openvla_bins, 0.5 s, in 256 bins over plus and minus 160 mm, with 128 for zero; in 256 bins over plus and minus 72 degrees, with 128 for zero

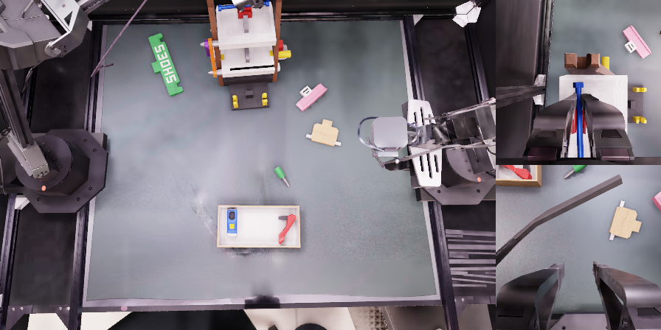R 264 -17 634, -34 20 92, -2 -98 21, 29. L 23 -355 698, 40 15 90, 10 97 -20, 3. Camera 802, 0 -21 -98

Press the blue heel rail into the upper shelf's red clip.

128 128 128 128 128 128 138 129 129 139 128 128 128 0
